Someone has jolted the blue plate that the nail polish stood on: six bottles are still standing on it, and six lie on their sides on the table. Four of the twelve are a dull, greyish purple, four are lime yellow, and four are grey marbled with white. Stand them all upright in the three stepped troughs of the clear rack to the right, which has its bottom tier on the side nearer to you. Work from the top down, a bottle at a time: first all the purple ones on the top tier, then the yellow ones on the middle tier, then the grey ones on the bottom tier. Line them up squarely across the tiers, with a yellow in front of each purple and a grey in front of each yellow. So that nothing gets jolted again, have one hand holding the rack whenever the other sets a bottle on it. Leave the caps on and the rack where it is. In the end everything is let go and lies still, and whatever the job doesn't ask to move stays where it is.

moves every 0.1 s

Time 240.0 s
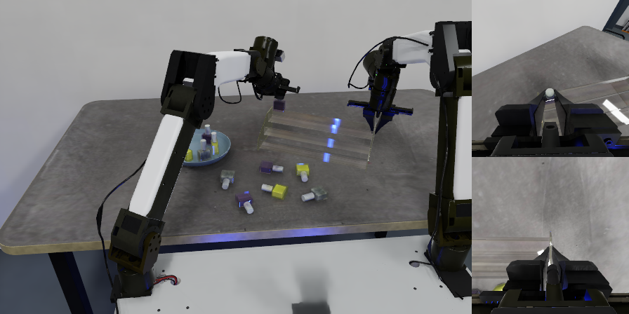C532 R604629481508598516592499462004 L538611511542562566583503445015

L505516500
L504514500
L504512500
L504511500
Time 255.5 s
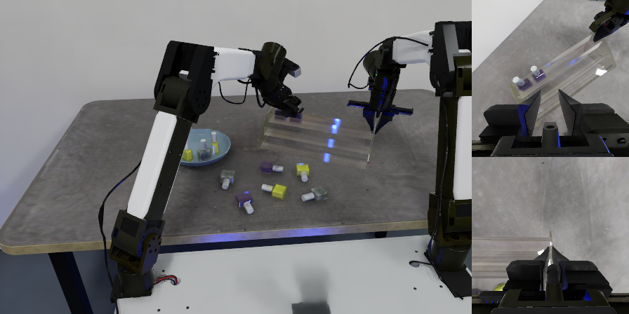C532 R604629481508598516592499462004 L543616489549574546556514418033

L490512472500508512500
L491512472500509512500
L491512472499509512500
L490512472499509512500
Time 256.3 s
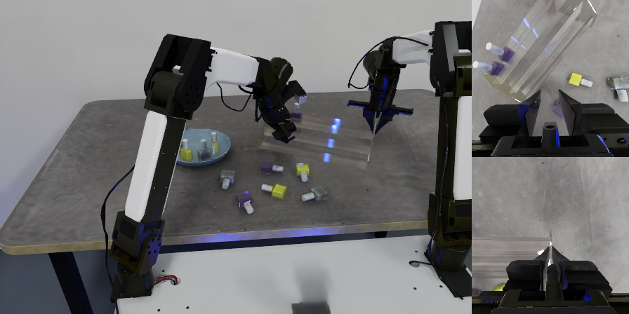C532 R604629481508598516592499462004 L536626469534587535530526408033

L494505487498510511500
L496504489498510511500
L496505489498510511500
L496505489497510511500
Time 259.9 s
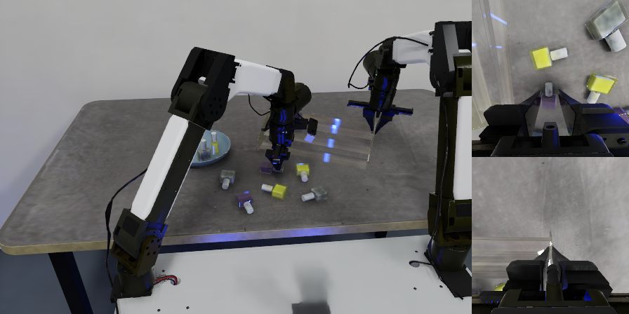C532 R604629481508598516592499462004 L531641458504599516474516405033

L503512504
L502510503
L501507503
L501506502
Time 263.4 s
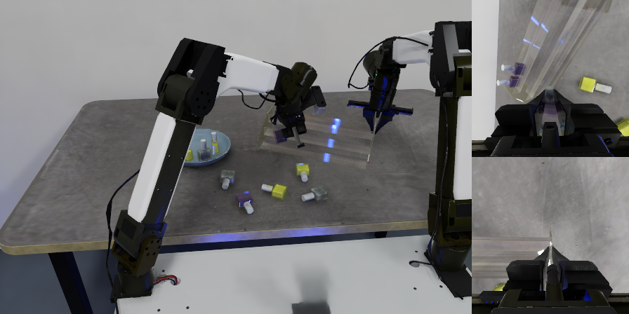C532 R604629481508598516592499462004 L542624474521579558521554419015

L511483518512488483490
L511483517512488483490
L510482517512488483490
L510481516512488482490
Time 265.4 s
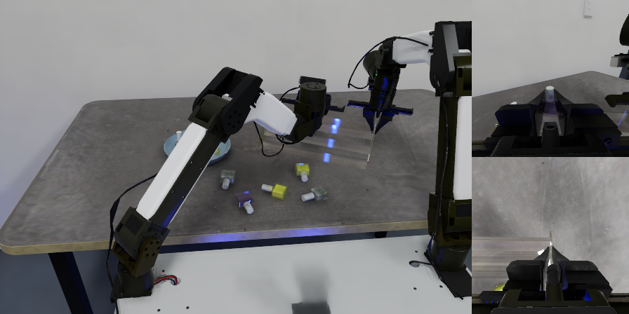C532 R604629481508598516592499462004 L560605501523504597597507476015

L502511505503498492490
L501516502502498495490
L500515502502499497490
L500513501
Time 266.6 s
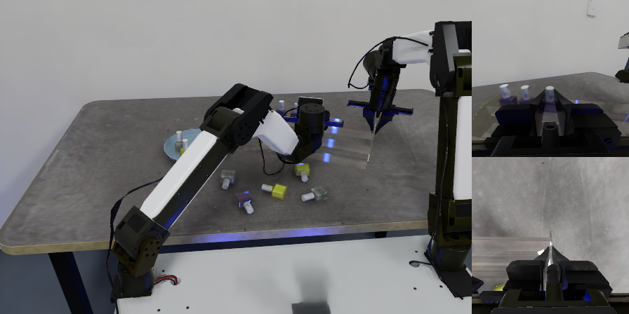C532 R604629481508598516592499462004 L561617502522501598598502478015

L498501502
L498500502
L498500502
L498500501
L499500501
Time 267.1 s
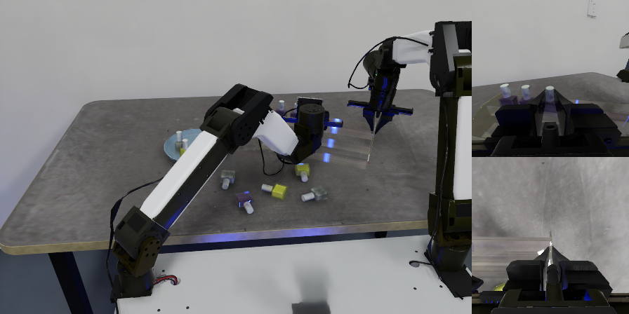C532 R604629481508598516592499462004 L561617502522500598598502478015

hold
hold
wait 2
L500500500500499500519
L500500500500499499519
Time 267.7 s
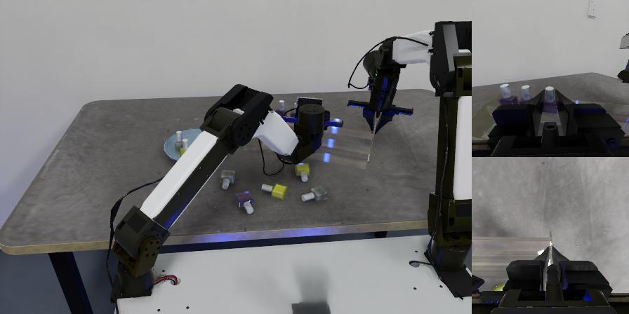C532 R604629481508598516592499462004 L561617503522500598598502478020

L500501500500500500514
L500502499
L500502499
L500502500
hold
L497492489499500502500
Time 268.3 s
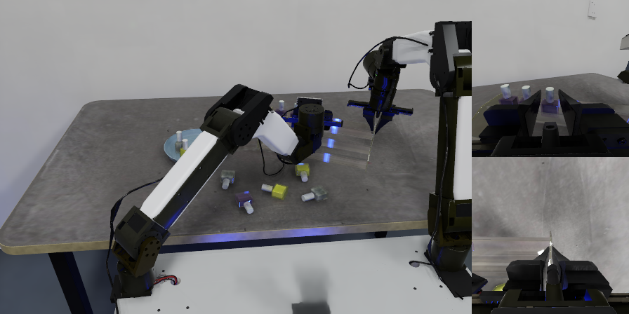C532 R604629481508598516592499462004 L561617503521500598598502479033

L494482478498501504500
L492480473498502510500
L490487473498504515500
L486501474496504520500
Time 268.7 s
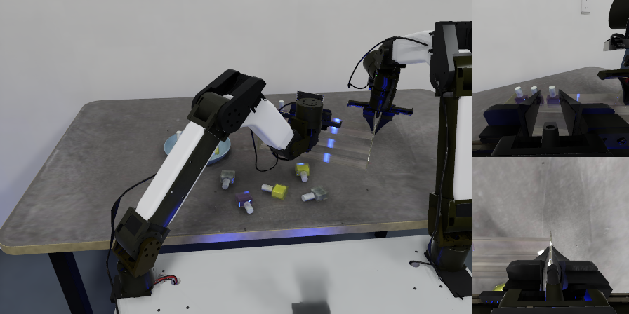C532 R604629481508598516592499462004 L556612492524507597596515476033

L486505474496505521500
L488503474497506520500
L489503474497507520500
L488503474496507520500
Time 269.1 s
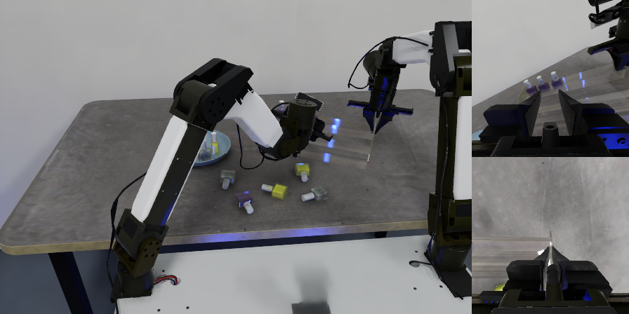C532 R604629481508598516592499462004 L550615482527519594587537468033

L488503473496507520500
L487504473497508520500
L487505473497508520500
L487505474497508520500
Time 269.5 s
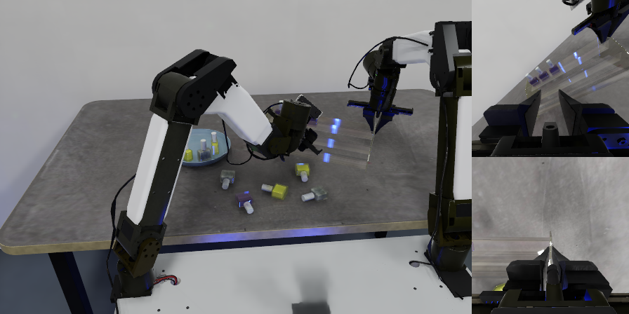C532 R604629481508598516592499462004 L545617471528531591572556458033

L487505473497509519500
L487506473496510519500
L487506473496510519500
L487506473496510518500
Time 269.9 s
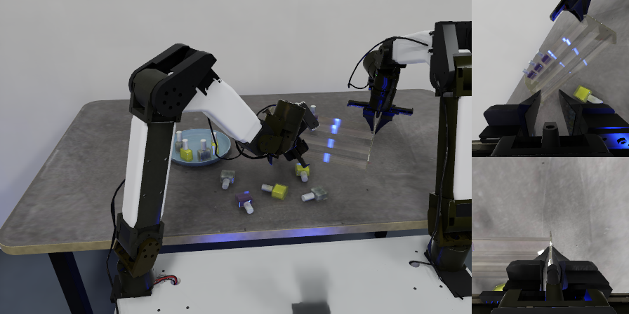C532 R604629481508598516592499462004 L539620461529543585551569448033

L486506473497510518500
L486506473497510518500
L486506473496511518500
L486506473496511518500
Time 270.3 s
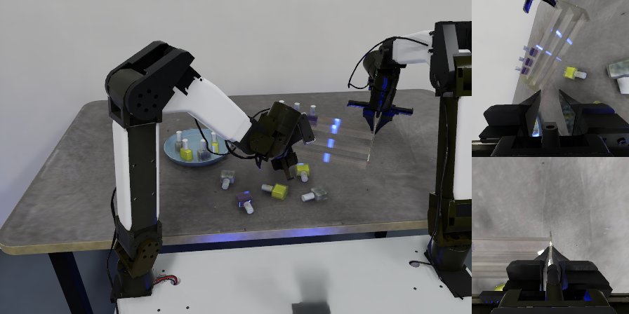C532 R604629481508598516592499462004 L533623451528554579527575440033

L485507473496512518500
L485507473496512518500
L485507473495512517500
L486507472495513517500
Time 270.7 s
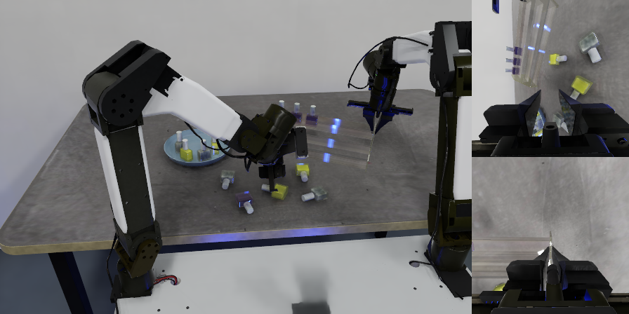C532 R604629481508598516592499462004 L527626441525564572501574433033

L485507472495513517500
L485507472495513516500
L484507472495513516500
L486507474494514516500
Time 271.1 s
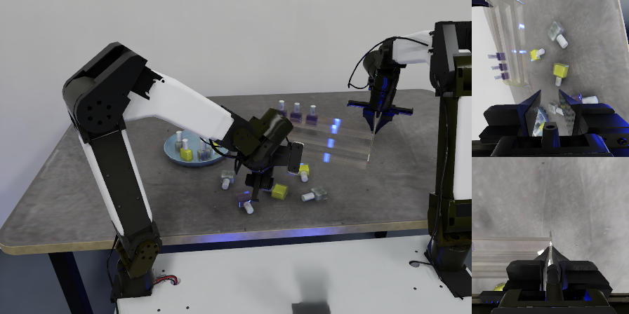C532 R604629481508598516592499462004 L520628431521574564474567431033

L487507476494514516500
L490505481494514515500
L493502486494514514500
L496500489494515514500
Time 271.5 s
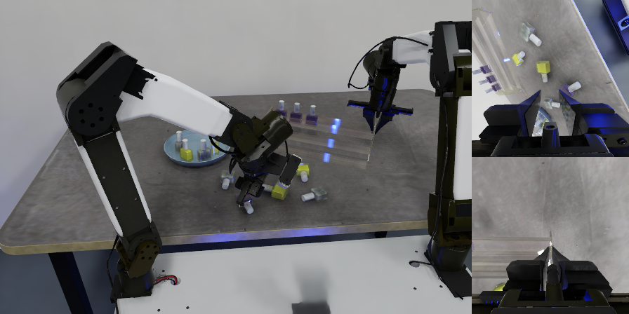C532 R604629481508598516592499462004 L516630424516582555450555433033

L496500490494515514500
L495501490493515514500
L495501490493515514500
L495501490493515514500
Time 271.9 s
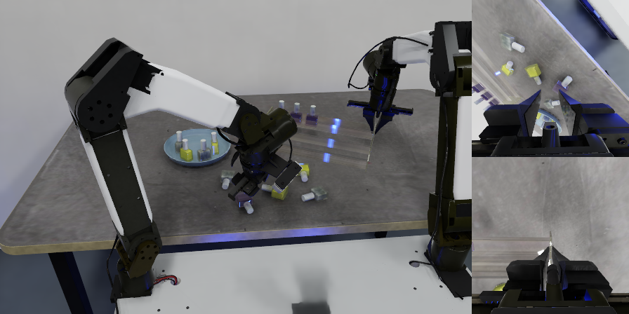C532 R604629481508598516592499462004 L514631421509588546430538439033

L495501490492515513500
L494501489492516513500
L494501489492516513500
L494501489491516513500
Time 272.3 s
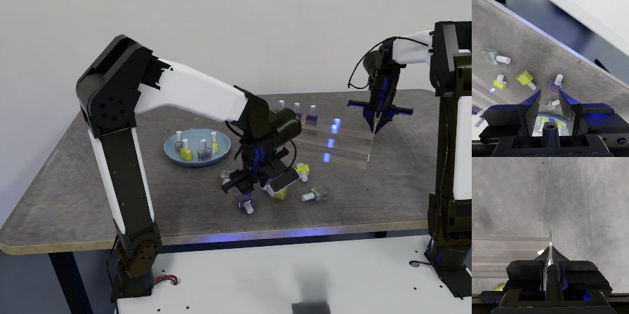C532 R604629481508598516592499462004 L512632419501593537415520451033

L494501490491515512500
L495500492493510508500
L495500492493510508500
L495500491492512509500
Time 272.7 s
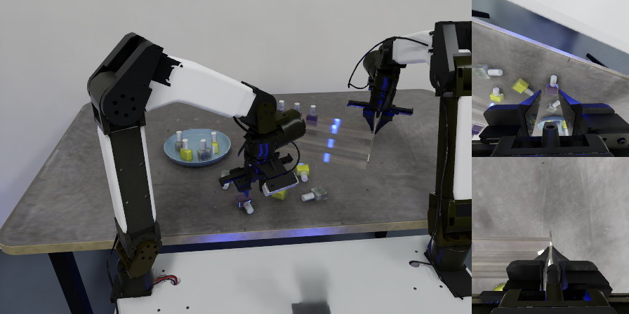C532 R604629481508598516592499462004 L511632417494595529407506463033

L495500491493510507500
L496499494496506503500
L498498496498502501500
L499498497
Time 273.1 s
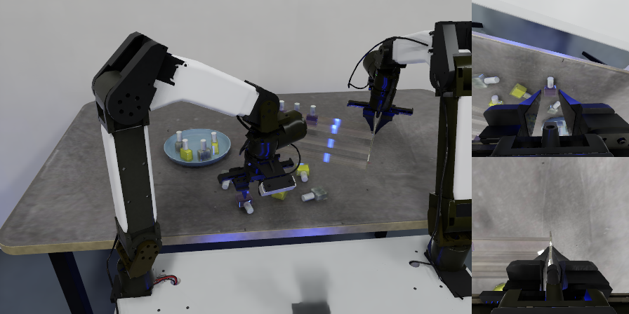C532 R604629481508598516592499462004 L510632416492596527405500469033

L499498497
L499498497
L500498497
L500499498
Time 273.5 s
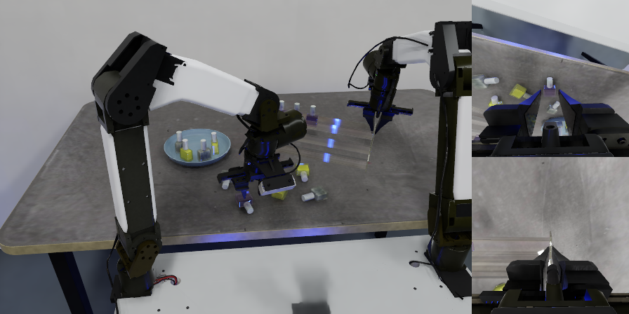C532 R604629481508598516592499462004 L510632415491596526405500469033

hold
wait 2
L499509502
L498519505500501500500
L498524507
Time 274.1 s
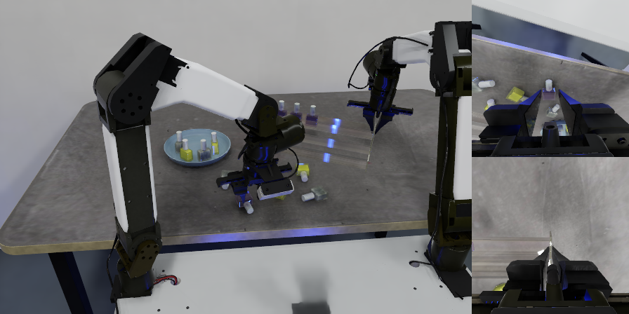C532 R604629481508598516592499462004 L509636416491596525405499469033

L500523508
L501519507
L500516506
L500512504
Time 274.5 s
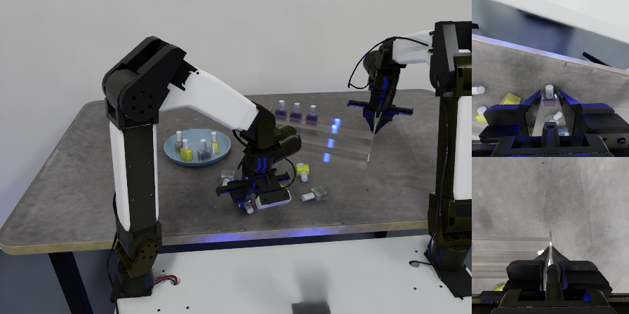C532 R604629481508598516592499462004 L509643418492596525405499470033

L500510504
L500507503
L499506502
L499504501500501500474
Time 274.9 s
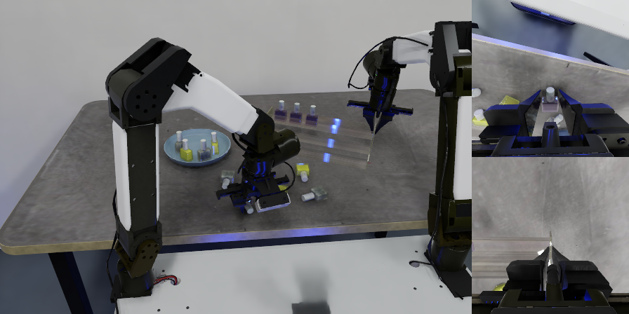C532 R604629481508598516592499462004 L509645418492596525405500470033

L499503501500501500474
L500502501500500500486
L499502501500500500493
L499502501500500500493
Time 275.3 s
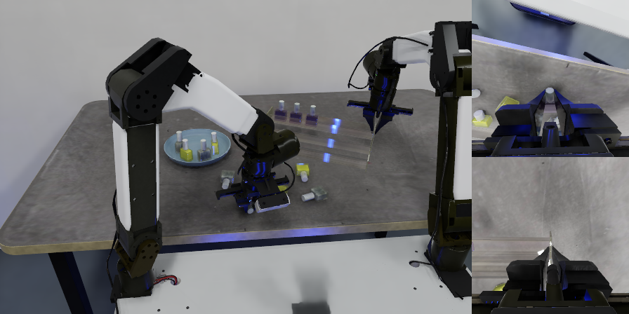C532 R604629481508598516592499462004 L509645418492596525404500471015

L499502501500500500493
L502490504501497498490
L505478507502494496490
L511469514505489492490
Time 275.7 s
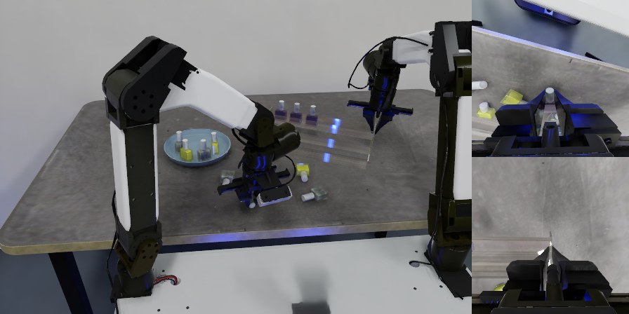C532 R604629481508598516592499462004 L511641420495596527406504467015

L513469518506485490490
L507482512504489494490
L502492505502495498490
L499498501
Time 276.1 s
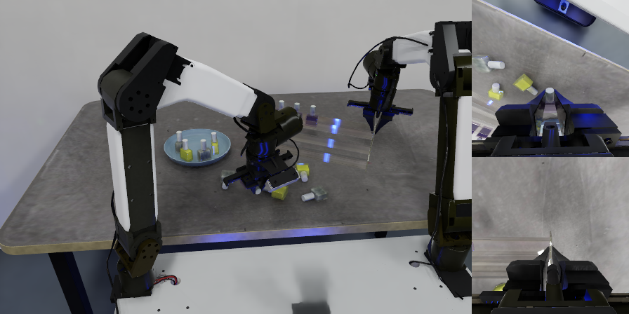C532 R604629481508598516592499462004 L513635424498595530410512457015

L500497502
L500497502
L500497502
L501498502
L500498501
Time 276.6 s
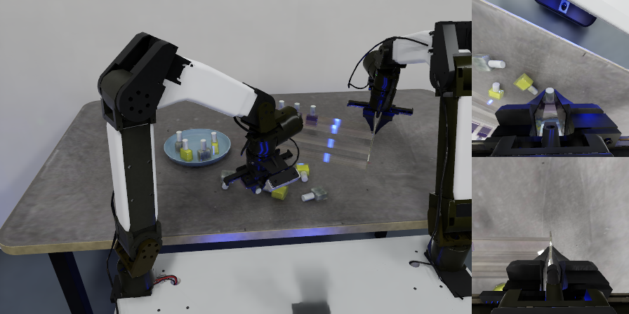C532 R604629481508598516592499462004 L513635424498595530411512457015

hold
hold
hold
hold
L502498503501498498490
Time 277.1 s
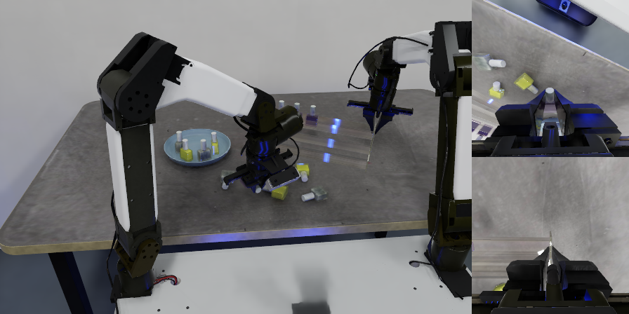C532 R604629481508598516592499462004 L513635424498595531411512457015

L504496505502496497490
L508493510503492494490
L511491515504490491490
L514489519505486489490
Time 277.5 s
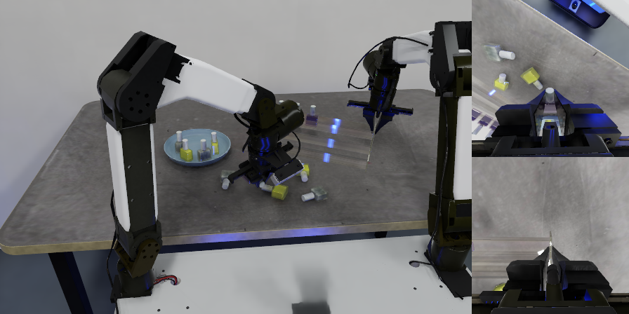C532 R604629481508598516592499462004 L516632427502594534417521449015

L517488521506484487490
L519487523506483486490
L518487524506483485490
L518488524506483485490
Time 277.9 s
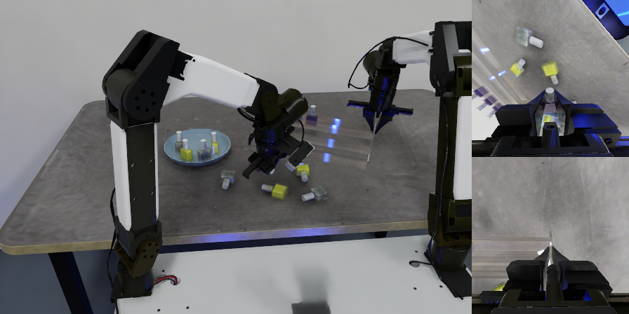C532 R604629481508598516592499462004 L523628435509590542433537435015

L518488524506483484490
L519488524505483483490
L519488525505483483490
L519488525505483483490
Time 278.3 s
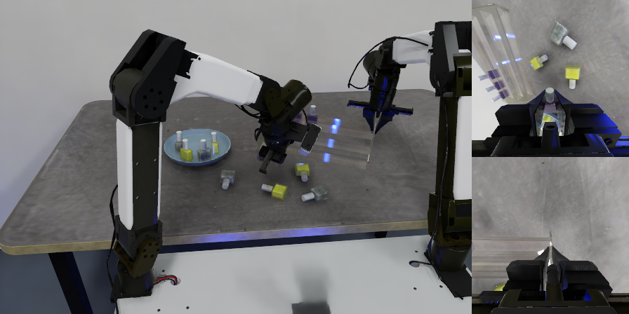C532 R604629481508598516592499462004 L530625443516585550456552426015

L519487525505483483490
L519487525505484482490
L519487525504484482490
L519487526504484481490
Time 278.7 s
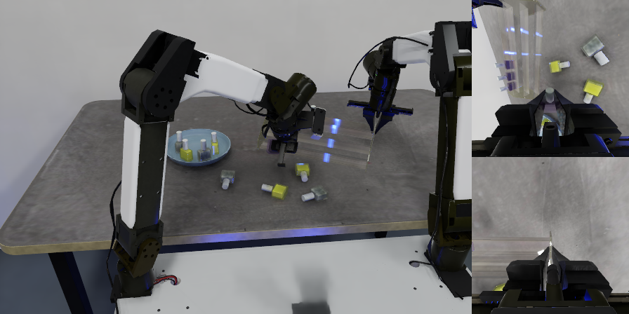C532 R604629481508598516592499462004 L536621452522579558483561423015

L519486526504485481490
L519486526504485481490
L519486526504485480490
L519486525504485480490
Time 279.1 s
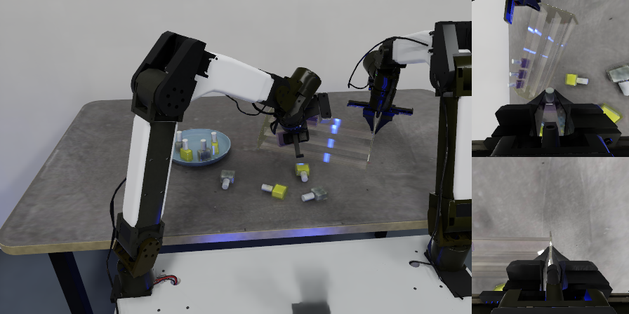C532 R604629481508598516592499462004 L543618460527571565511565425015

L519486526504486480490
L519485526504486479490
L518485526503486479490
L518485526503487479490
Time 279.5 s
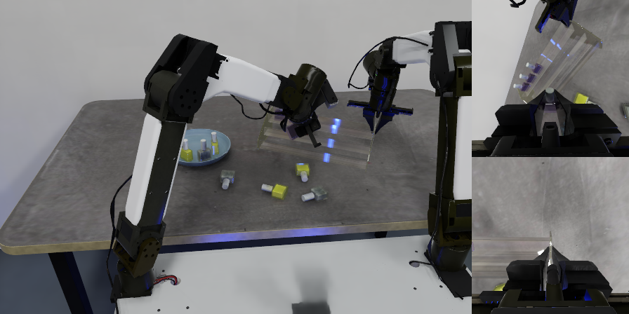C532 R604629481508598516592499462004 L550614468531564571534562430015

L518486526503488478490
L518486526503488478490
L518485526503488478490
L518485525503488478490
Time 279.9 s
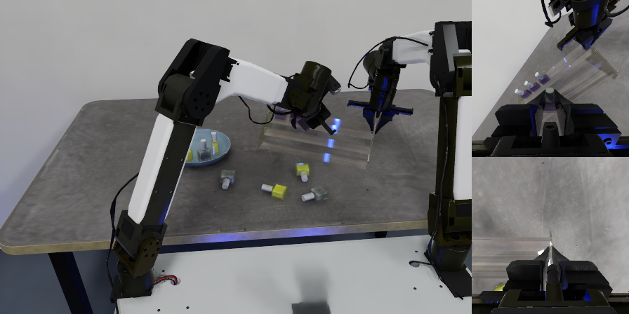C532 R604629481508598516592499462004 L558610477535553578561550439015

L517486526502488478490
L516487526502489477490
L516487525502490477490
L516487525502490477490
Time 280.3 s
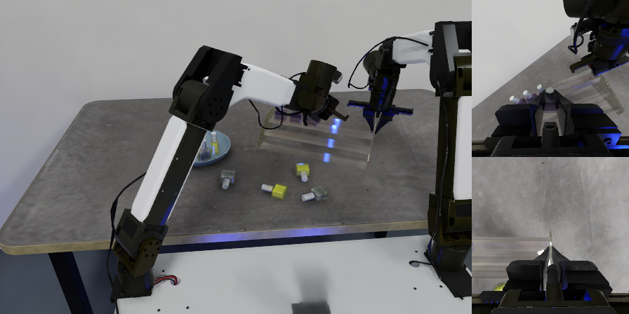C532 R604629481508598516592499462004 L564606486537542583579532448015

L517486525502490477490
L515490524502491478490
L513494523502492480490
L510500519502493483490
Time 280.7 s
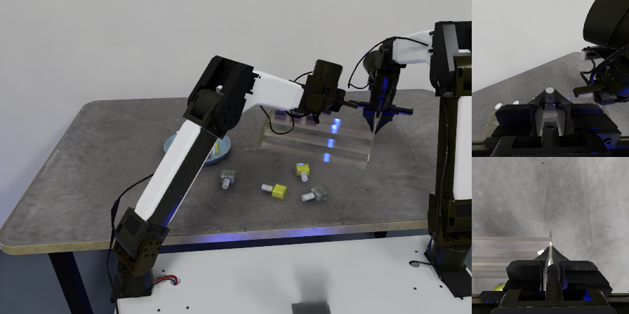C532 R604629481508598516592499462004 L570604493537533587589514456015

L508504516502494486490
L505512511502496490490
L502516507502498494490
L500516506502499496490
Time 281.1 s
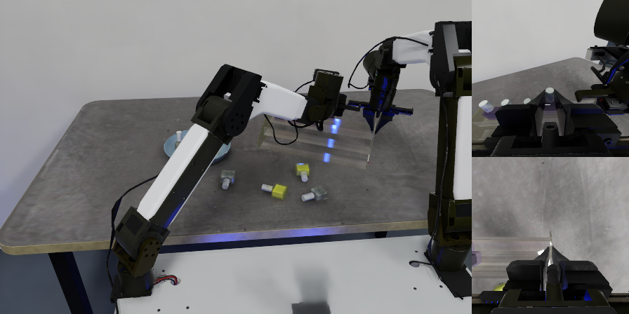C532 R604629481508598516592499462004 L572609497537528588592504460015

L500514505502499497490
L500511504501499497490
L501509503
L500508503
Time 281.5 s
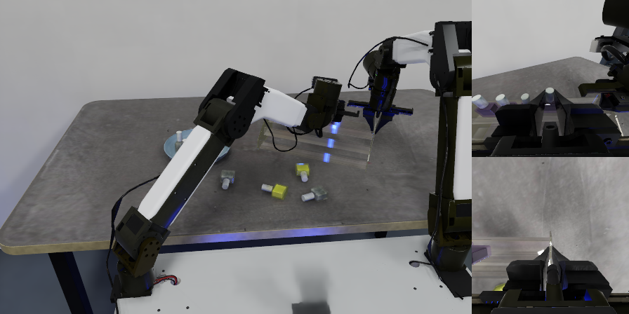C532 R604629481508598516592499462004 L573613498537528589592502461015

L500507503
L500507503
L500508503
L500508502
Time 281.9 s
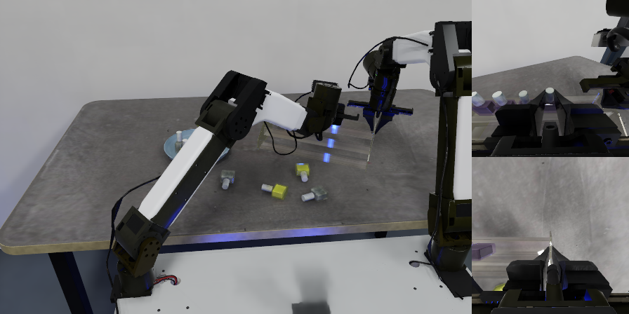C532 R604629481508598516592499462004 L573616498537528589592502461015

L499505502
L499502503
L499500503
L499500502
L499500502
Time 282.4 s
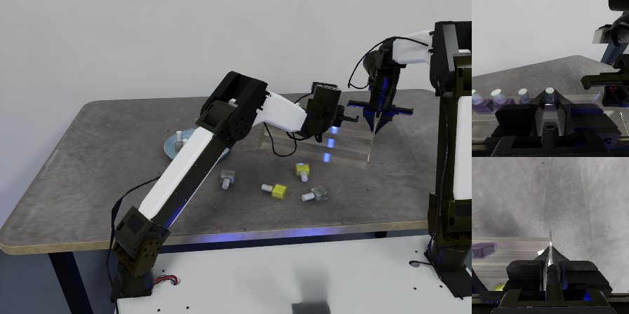C532 R604629481508598516592499462004 L573617498537527589592502461015

L500500502
L500501502
hold
hold
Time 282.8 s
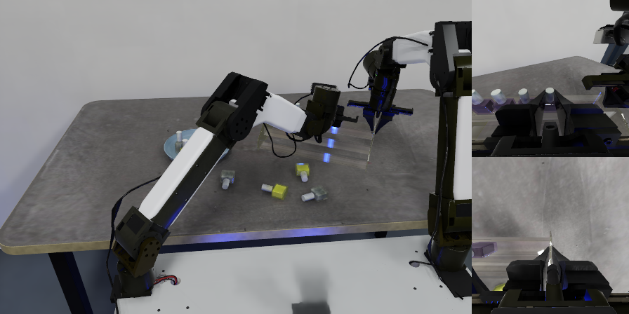C532 R604629481508598516592499462004 L573617498537527589592501461015

hold
L500500500501500500519
L500500500501500500519
L500500500500500500514
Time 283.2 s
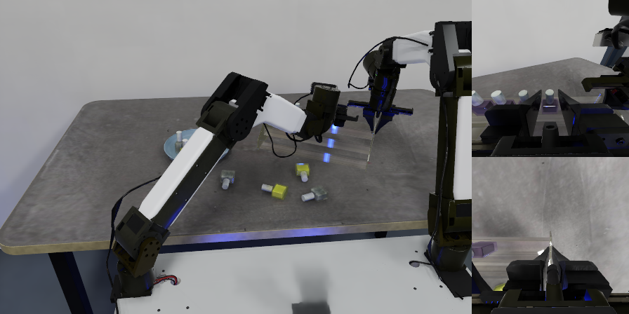C532 R604629481508598516592499462004 L573616498537525589592501461032

L499502500
L499503500
hold
hold
L495491492
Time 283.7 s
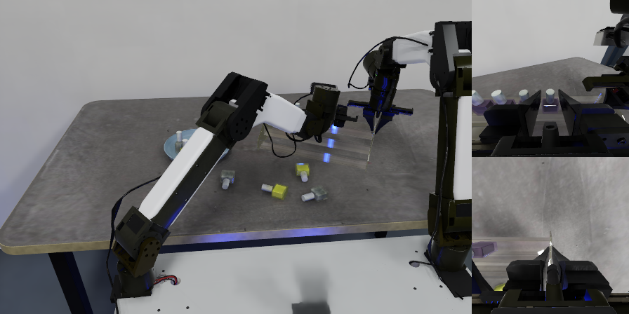C532 R604629481508598516592499462004 L572617498537526589592501462033

L489480484499500502500
L482477486500502505500
L477482490500503507500
L472496494498503510500
